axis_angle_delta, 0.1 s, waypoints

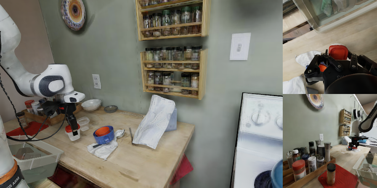R 335 101 68, -2 0 -100, 39 92 -1, 75. Camera -75 -599 500, 79 51 -34, 52 -85 -8

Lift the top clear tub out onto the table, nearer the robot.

position: 0.2 -0.1 -2.9; rotation: -0.06 -0.67 0.74 0.8; gripper: 6.5
